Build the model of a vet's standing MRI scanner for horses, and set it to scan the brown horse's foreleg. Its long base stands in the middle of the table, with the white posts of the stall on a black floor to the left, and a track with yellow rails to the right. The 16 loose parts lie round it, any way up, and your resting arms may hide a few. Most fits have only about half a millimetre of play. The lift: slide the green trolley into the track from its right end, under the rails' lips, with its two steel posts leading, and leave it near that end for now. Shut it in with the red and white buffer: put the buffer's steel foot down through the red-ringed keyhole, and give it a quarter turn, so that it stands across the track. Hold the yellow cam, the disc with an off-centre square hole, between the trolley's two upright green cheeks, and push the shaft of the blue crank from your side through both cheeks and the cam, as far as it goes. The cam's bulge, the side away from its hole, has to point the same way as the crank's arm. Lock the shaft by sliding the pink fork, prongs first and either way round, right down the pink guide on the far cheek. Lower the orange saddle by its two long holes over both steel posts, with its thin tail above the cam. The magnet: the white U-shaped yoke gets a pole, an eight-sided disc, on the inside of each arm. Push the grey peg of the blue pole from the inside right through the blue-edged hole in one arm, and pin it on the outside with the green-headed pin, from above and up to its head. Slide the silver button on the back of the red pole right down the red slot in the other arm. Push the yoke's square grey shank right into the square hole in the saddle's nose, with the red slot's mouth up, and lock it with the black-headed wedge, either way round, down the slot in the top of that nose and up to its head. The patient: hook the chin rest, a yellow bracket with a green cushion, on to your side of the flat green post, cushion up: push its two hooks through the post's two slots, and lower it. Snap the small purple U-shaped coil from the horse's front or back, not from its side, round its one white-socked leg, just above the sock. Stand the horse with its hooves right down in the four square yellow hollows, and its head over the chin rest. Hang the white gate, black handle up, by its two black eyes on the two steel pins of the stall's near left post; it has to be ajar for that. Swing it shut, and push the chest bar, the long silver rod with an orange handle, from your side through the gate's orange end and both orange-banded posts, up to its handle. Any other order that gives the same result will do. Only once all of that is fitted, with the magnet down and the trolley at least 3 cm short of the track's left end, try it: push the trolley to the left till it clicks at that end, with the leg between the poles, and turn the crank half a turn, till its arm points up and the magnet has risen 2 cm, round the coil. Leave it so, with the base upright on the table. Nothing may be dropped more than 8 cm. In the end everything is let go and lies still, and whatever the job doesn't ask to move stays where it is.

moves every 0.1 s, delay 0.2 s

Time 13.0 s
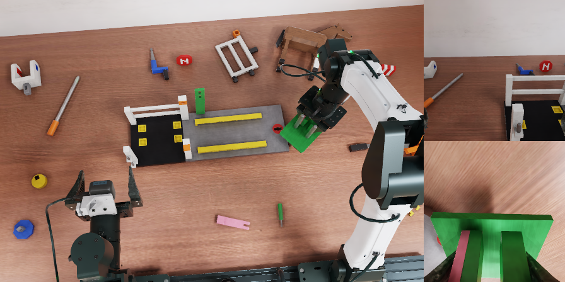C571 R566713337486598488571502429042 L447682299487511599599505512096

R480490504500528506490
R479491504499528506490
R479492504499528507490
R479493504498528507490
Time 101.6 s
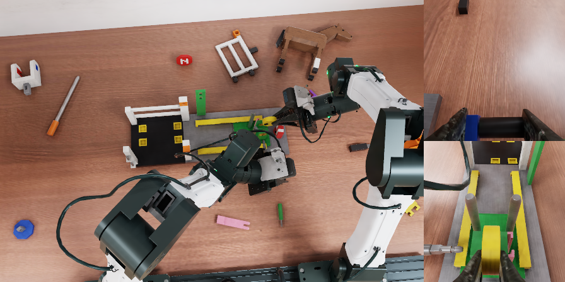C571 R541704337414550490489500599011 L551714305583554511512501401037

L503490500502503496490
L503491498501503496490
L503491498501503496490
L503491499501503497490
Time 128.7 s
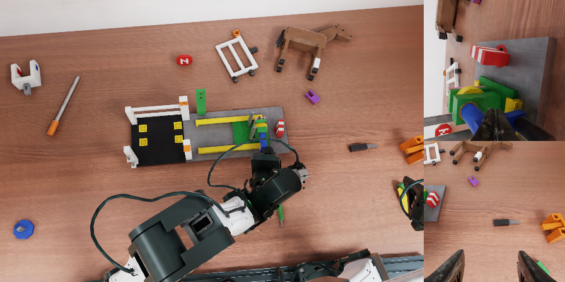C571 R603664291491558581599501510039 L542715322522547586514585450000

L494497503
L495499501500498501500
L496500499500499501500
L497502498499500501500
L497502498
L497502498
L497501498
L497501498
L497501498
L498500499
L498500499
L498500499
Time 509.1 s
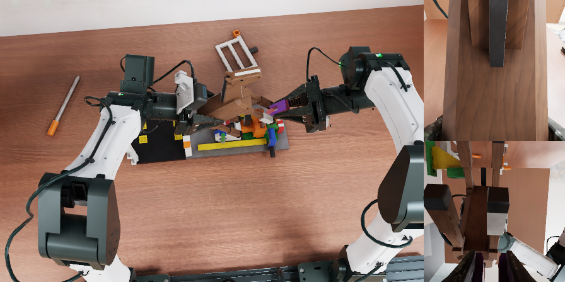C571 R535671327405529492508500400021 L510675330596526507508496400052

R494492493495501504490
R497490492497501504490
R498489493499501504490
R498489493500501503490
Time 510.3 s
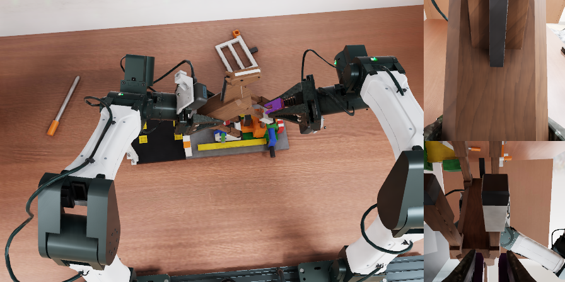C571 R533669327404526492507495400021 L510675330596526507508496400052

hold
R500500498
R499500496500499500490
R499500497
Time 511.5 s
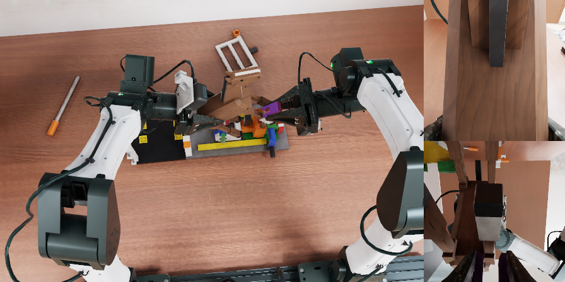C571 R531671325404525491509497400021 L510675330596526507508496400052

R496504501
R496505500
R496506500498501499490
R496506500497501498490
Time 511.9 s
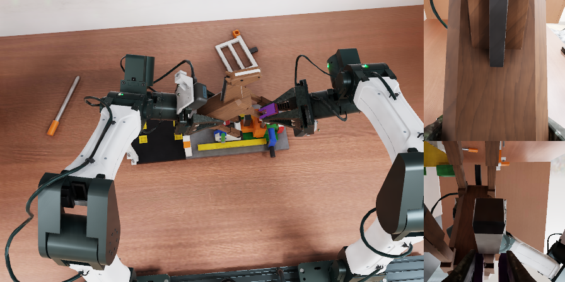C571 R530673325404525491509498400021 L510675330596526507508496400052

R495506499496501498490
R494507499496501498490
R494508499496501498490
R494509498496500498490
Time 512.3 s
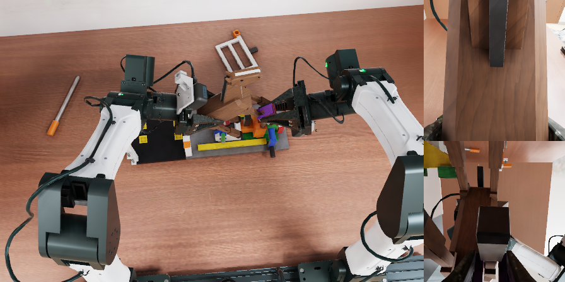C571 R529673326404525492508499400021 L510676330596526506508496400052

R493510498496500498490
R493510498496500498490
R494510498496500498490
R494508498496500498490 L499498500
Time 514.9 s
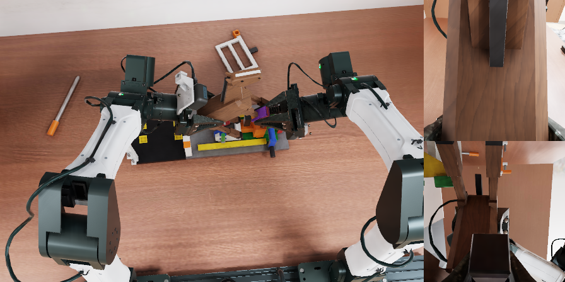C571 R526676325404526492507497400021 L510676330596526506508496400052

R500502500499500500514
R500502500499500500512
R500501500499500500508
R506495504500502502500 L499504498
R507494505501503502500 L499506498
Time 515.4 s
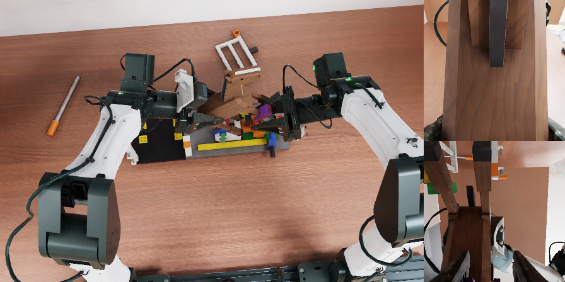C571 R524678324405528489510495401032 L510674330597524506507497400052

R506494504501502502500 L499505498
R505494502500502502500 L499505498
R503494502 L499505498
R501494500 L499505499
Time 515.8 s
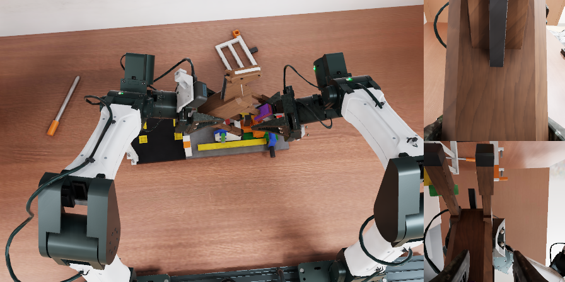C571 R525678324405528490509495401032 L510674330597524506507497400052

R500495499 L499504499
R500495499 L499504499
R500496500 L499503499
R500496500 L500502498
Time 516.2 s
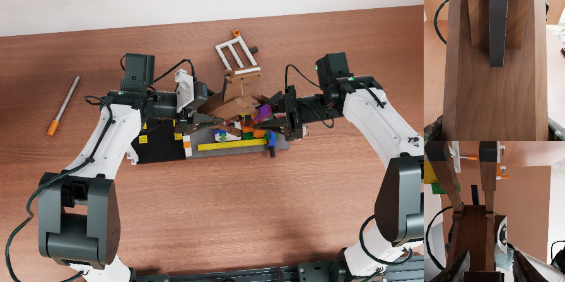C571 R526678325404527491508495400032 L510675330597525506508496400052

R500497500 L500502498
R500497500 L500502498
hold
hold
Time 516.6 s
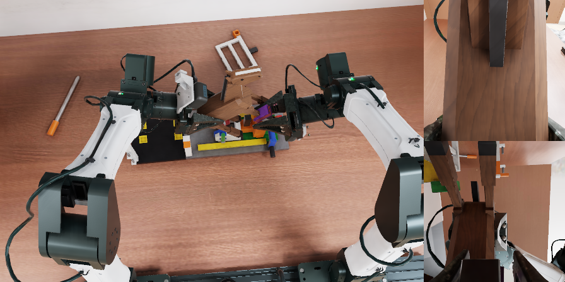C571 R526677325404527491508495400032 L510675330596526506508496400052

hold
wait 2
R512497500 L501487498502496507490
R524494501 L501476495503493514490
R533492505506499500500 L499462492506490519490
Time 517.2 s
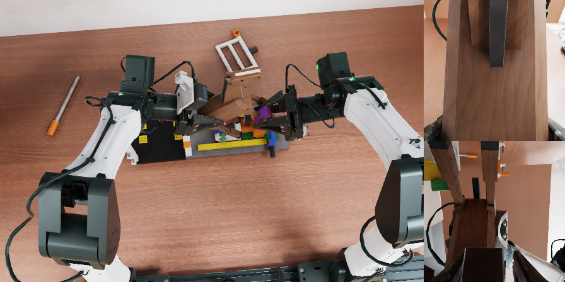C571 R527677323404527490508492401032 L510676329596527507508494401052

R535496511513498499500 L496454496511487521490
R536506505520498496508 L493452497513487520490
R537512497525499493508 L491456495511486519490
R531514492522498491500 L490466498509488515490
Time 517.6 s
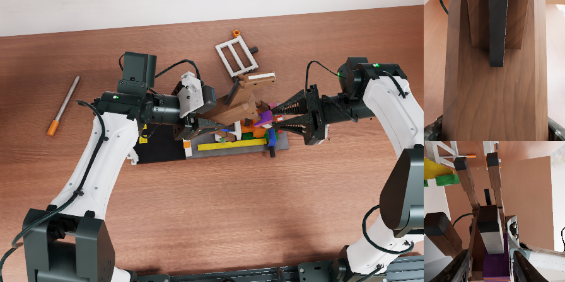C571 R537673323404526493504488401034 L509667324589543514516500401052

R516509480520495490500 L487467496508487515490
R503504473520491490500 L484465492508486515490
R498503474517491491500 L486465493509487513490
R494504475517491492500 L483461491511487512490
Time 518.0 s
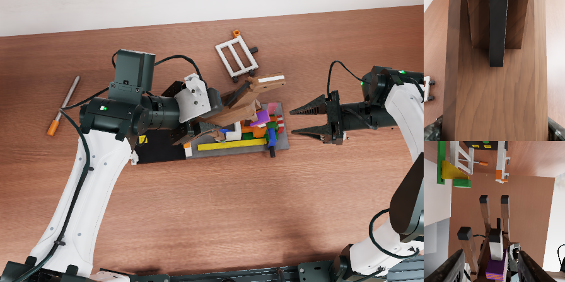C571 R546675321405532500503509400040 L506658319578557525524509403052

R491505474516491492500 L480463488510486513490
R488504473514490492500 L479466487510486513490
R486503472514490492500 L476464487511485512490
R486505472514490493500 L472465486511485512490
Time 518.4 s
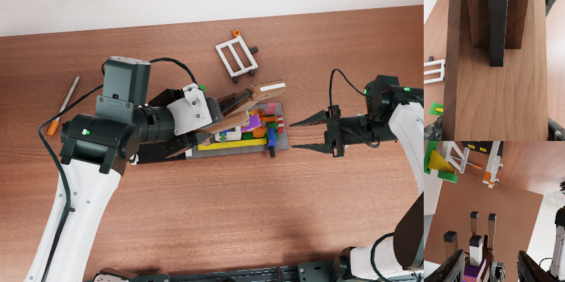C571 R545674313407538501510527404040 L501650312567565535531518407052

R487505472512490493500 L470468486510484512490
R486505470514489493500 L465472489510485515490
R485507468516488493500 L459476492509484518490
R488507473513490494500 L465481499508487516490
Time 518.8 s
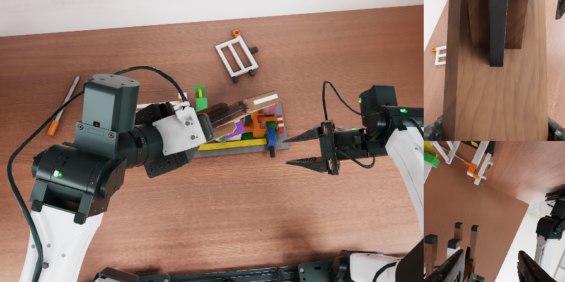C571 R540673303410543500521543412040 L493641303552571547538530412052

R488508472513490494500 L470494516504493517490
R487510470515490494500 L473507529498498518490
R490509475511491495500 L480510530498499515490
R492509479509493496500 L485518534496502512490
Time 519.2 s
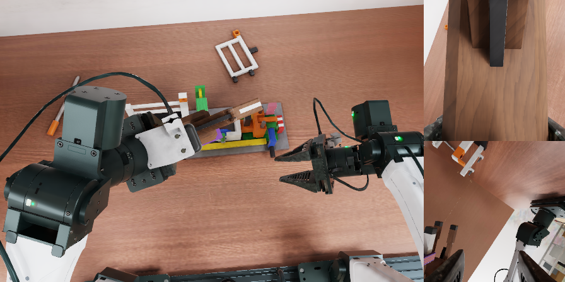C571 R537673295411545499530556423040 L485639300540577550538535415052

R493511482509493496500 L488518533496504509490
R492512478511492496500 L489522538494506507490
R494509485508494496500 L493515529495505505490
R495511486507494496500 L493516527495506503490
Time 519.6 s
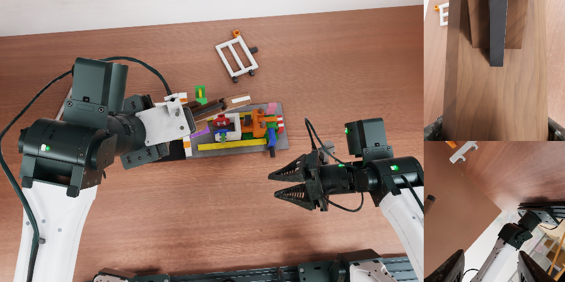C571 R534674287411547499536566435040 L481647309533585541532531410052

R494512486509494496500 L493517527495507501490
R494513482511493496500 L491524533494507500490
R496510488507495496500 L494519525495505500490
R496512491508495496500 L493520523495506499490
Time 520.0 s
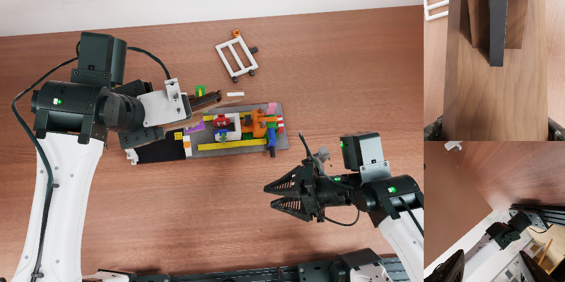C571 R532675282412547499540574446040 L479655316534589531525523406052

R495514492511494496500 L492520524495506498490
R495514490512494496500 L490525527494506498490
R494514492514493496500 L489532527493506497490
R493515493515493496500 L488533526493507496490
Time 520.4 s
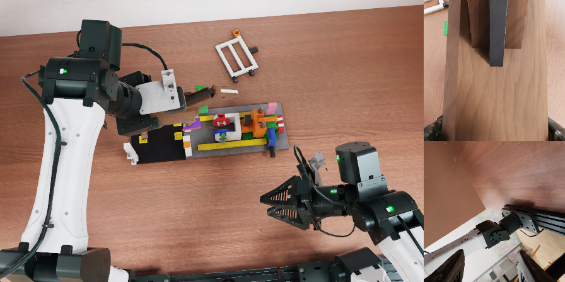C571 R530676278412547499543580458040 L477663323537590522520515403052

R494515495513494496500 L489526522495506496490
R494515498514495495500 L489527522496506495490
R493514502516495495500 L488529522497505494490
R494514502515495495500 L489526520497504495490
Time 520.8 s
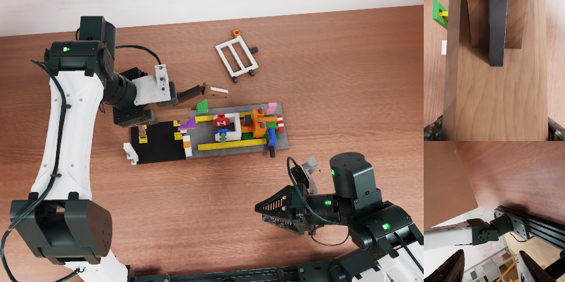C571 R528678275411546500544586475040 L473675329541590511515505401052

R492514505517495495500 L487530519497504495490
R490513507520495495500 L487532519499503494490
R493512506515497495500 L490523516500502495490
R492513508516498494500 L491524510501500497490
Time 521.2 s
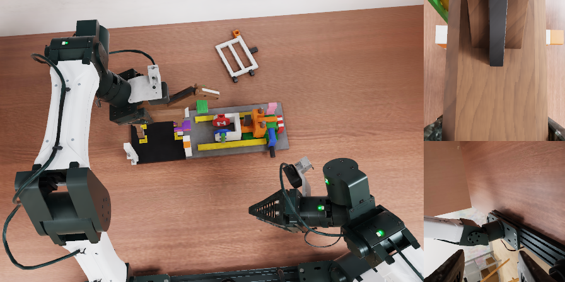C571 R525680276411545503545589494040 L469684333547588505511499401052

R488512512519497494500 L494526505501498498490
R484512516522497493500 L496530501
R483513520524498492500 L496527497497498499490
R481515523524500491500 L498516499
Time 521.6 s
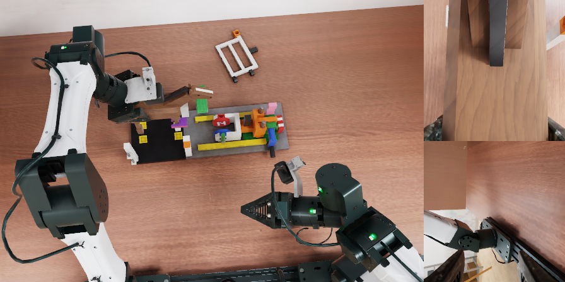C571 R520680278410543508544589515040 L467693337549587508511502401052

R481515525525501491500 L498509499
R479516528525502490500 L498505500
R478518530525503489500 L498505500
R476519530525503488500 L498504501
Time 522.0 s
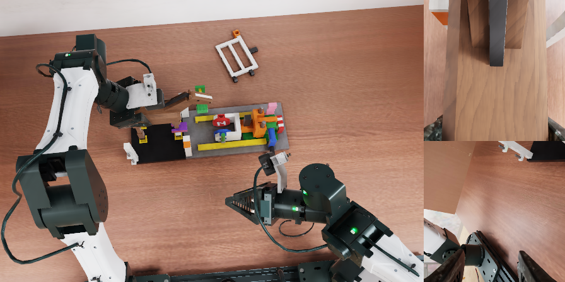C571 R512680284410541515544581539040 L466697336549587507511502401052

R474517531526504488500 L498504500
R472516531527505488500 L498504501
R470513533528505489500 L499504500
R469511532528506489500 L499504500
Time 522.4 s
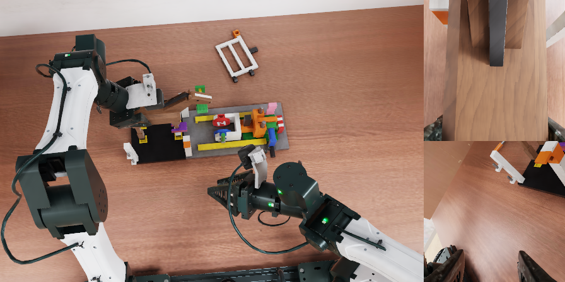C571 R504685291413542525548567557040 L466697336549587507511502401052

R468510531529506489500 L500504500
R468513527529507489500 L500504500
R469516525528508489500 L500503500
R480513519520507490500
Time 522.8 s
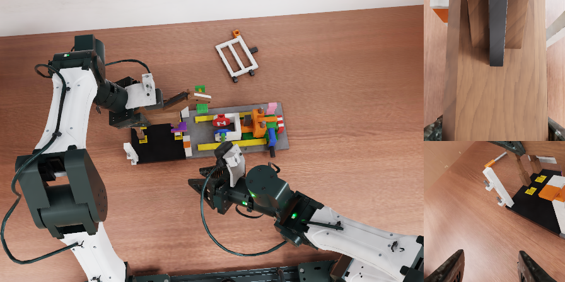C571 R493689298415538537552547571040 L466697336550587507512501401052

R483513516518507490500
R482509514519507493500
R479512512518506493500
R487512510513506492500
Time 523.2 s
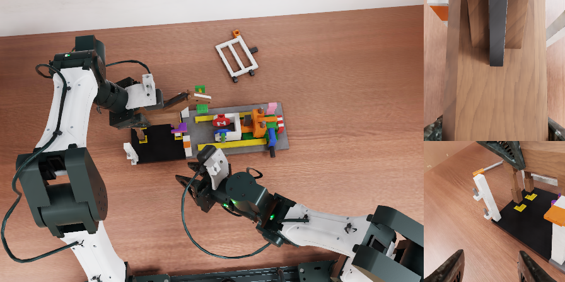C571 R486693301419534548557528577040 L466698336550587506512501401052

R489510509512506493500
R488506507512506495500
R488509505510505495500
R490510505509505494500
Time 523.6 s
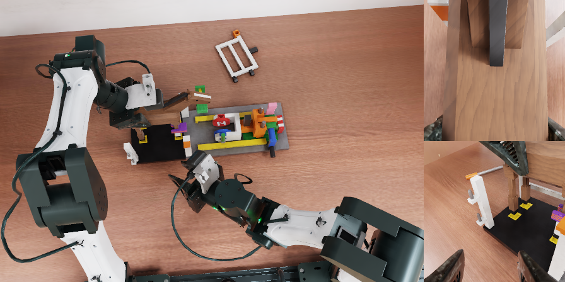C571 R483696302422531554560516578040 L466698336550587506512500401052

R490508505509505495500
R489508505509504496500
R489509504509504496500
R492508504507504496500
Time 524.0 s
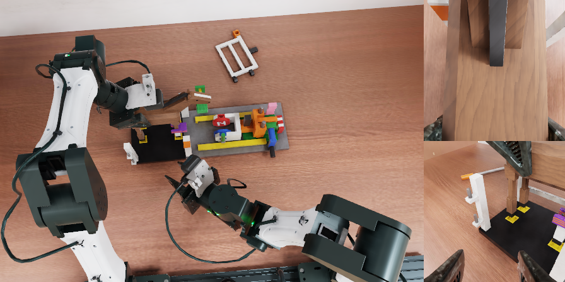C571 R481698302423529558562509578040 L466698336550587506512500401052

R493506503505504496500
R494503503503503497500
R494502503503503498500
R494503502502502498500
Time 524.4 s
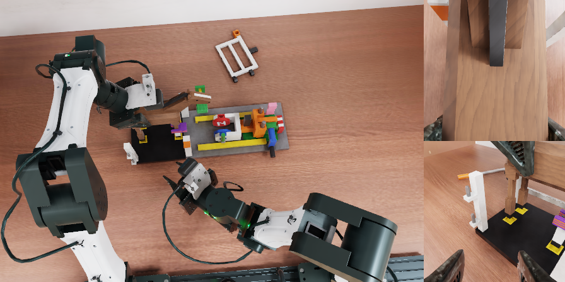C571 R480700303425527560563504577040 L466698336550587506512500401052

R494504502502502498500
R496503502502502498500
R499504501
R499501501
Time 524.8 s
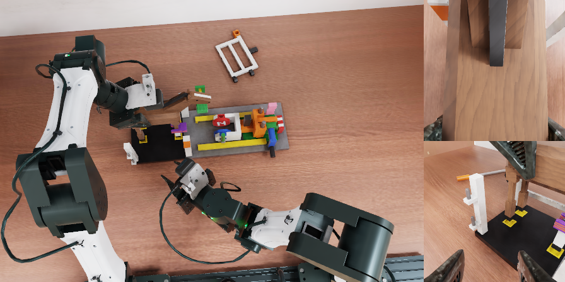C571 R478700303426527561564502577040 L466698336550587506512500401052

hold
hold
hold
hold
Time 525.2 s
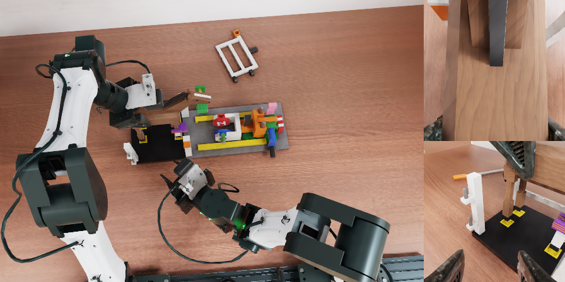C571 R478700303427527563565501576040 L466698336550587506512500401052

hold
L500501501
L500502502501501500490
L500503502
L500503501
L500504500
L500506499
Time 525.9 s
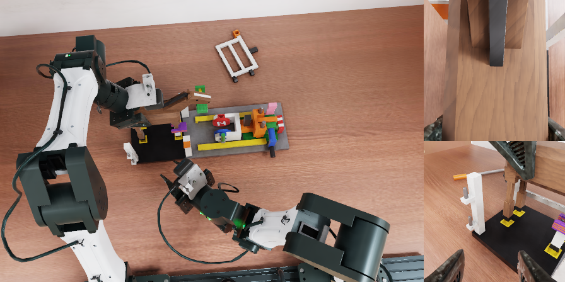C571 R478700303427527563565501576040 L466698337550587507512501401052

L499508497
L499510496499501501490
L499510496
L499510497
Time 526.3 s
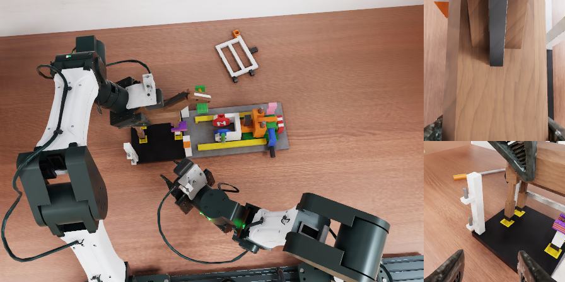C571 R478700303427527563565501576040 L466699337549587508512502401052

L499508496
L499507496
L499507496
L499507496
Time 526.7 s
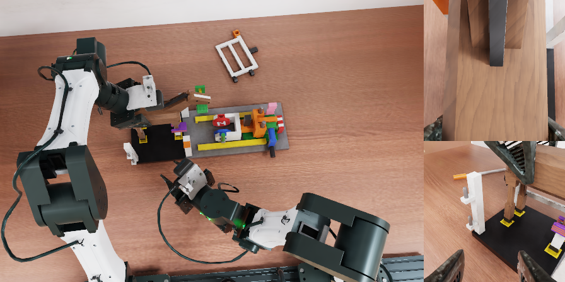C571 R478700303427527563565501576040 L466700337550586508512502401052

L499507496
L499507496
L499507496
L499507496
L499507496
L499507496
L499507496
L499507496
L499507496
L501504496
L502502495499501500490
L503502493
L504503491
L504504490498502501490
L504504488497502501490
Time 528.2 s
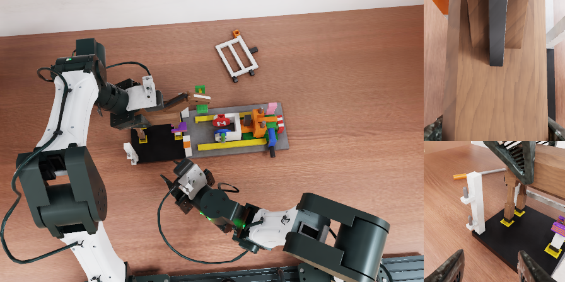C571 R478700303427527563565501576040 L466700337550586509513503401052

L503505489497502501490
L502505489496501501490
L501506491496500500490
L500506494496500500490
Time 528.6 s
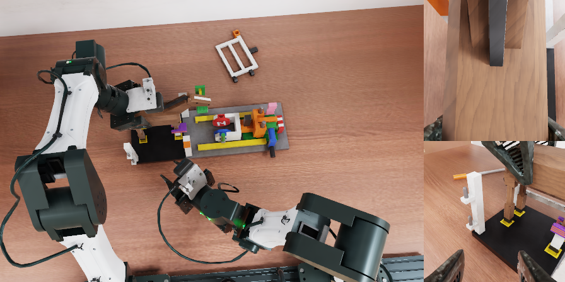C571 R478700303427527563565501576040 L466700337550586510512505401052

L499506496495500500490
L499506498495500500490
L500506498496500500490
L500506498496500501490
L500506498496500501490
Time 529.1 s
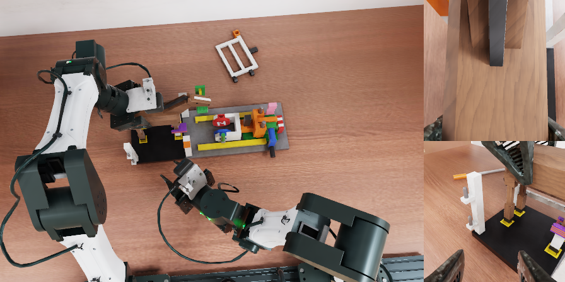C571 R478700303427527563565501576040 L466700337550586510512505401052

L500506498496500501490
L500506498496500501490
L500506498496500501490
L500506498497500501490
L500506497
L499506497
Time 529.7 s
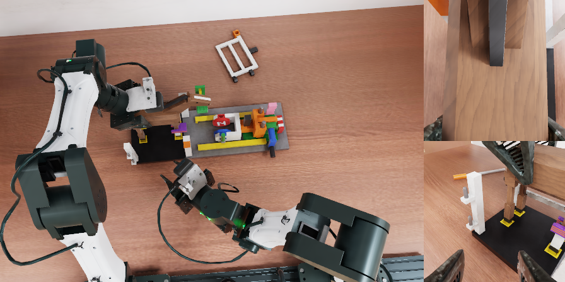C571 R478700303427527563565501576040 L466700337550586509512504401052

L499506497
L499505497
L499505498
L499505498
L500503498499500501490
L501501498501500500490
L501502496500500500490
L501502493
L502503490
L502504489498500500490
L502504488
L502505487497500500490
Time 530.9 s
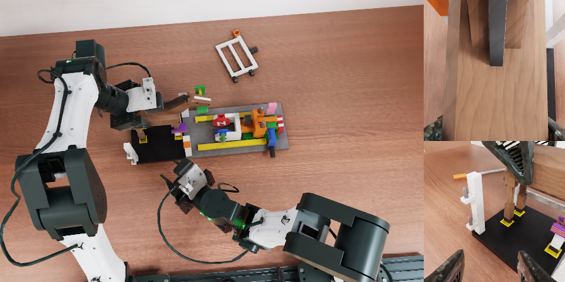C571 R478700303427527563565501576040 L466700337550586510512505401052

L501505489496500500490
L500505491496500500490
L498505494496499500490
L497505496496499500490
